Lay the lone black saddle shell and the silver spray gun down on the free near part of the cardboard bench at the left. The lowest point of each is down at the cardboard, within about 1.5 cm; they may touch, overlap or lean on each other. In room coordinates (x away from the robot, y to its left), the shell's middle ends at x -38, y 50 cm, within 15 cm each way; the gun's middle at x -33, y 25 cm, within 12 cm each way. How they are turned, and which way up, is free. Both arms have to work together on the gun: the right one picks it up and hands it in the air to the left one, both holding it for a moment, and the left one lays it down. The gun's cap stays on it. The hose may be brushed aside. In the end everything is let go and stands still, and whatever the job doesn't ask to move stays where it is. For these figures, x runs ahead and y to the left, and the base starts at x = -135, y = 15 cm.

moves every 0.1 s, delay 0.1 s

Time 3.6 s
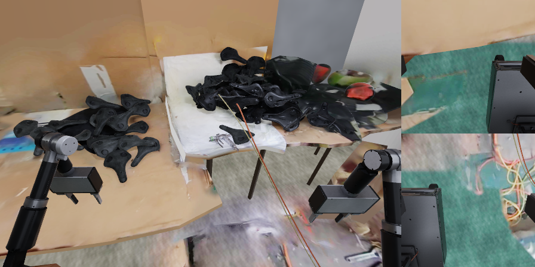C539 R603665332499600501600501499082e614652269 L394666351501600499600499499082e386647284 E500539

B517489498
B517489498
B517490498
B517490499
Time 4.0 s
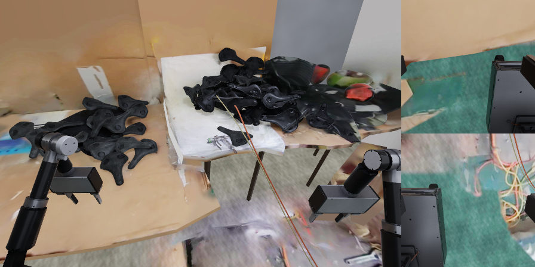C539 R603665332499600501600501499082e614652269 L394666351501600499600499499082e385647284 E500539

B517490499
B517490498
B517490498
B517490498
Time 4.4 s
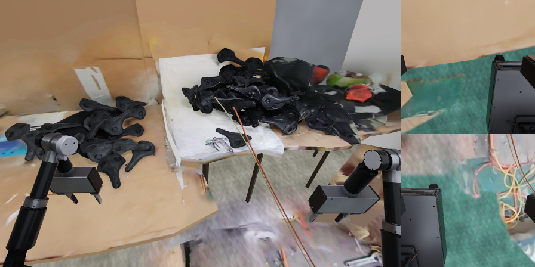C539 R603665332499600501600501499082e614652269 L394666351501600499600499499082e385647284 E500539

B517490498
B517489499
B518489499
B518489498
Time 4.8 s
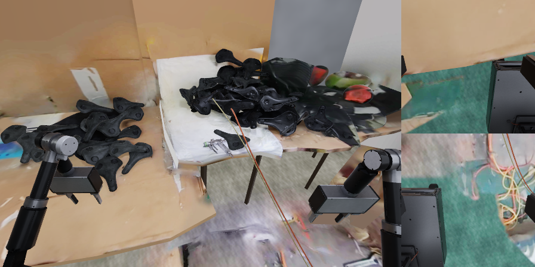C539 R603665332499600501600501499082e614652269 L394666351501600499600499499082e385647284 E500539

B518490498
B517490498
B517490498
B517490499
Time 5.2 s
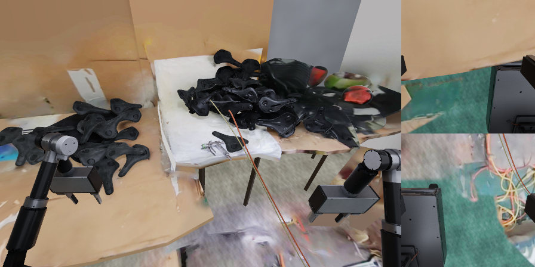C539 R603665332499600501600501499082e614652269 L394666351501600499600499499082e385647284 E500539

B517490499
B517490498
B517489498
B517489498
